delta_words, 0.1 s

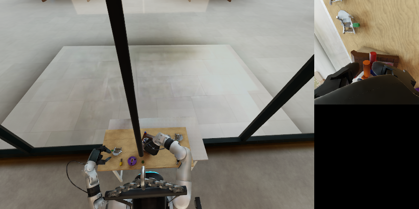R -13 892 420, 6 79 61, -32 59 -74, 23, tips -26 63 125, -26 93 122, -58 39 54. L -280 864 339, 85 46 25, -20 -15 97, 20, tips 13 66 125, 12 89 123, 46 35 50. Camera 1056, 1 75 66, 100 -1 0

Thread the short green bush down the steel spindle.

R right 1 up 9 near 7 tipaway 0 open 7t500500500i500499500 L right 0 tipaway 0 open 6t500501500i500500500
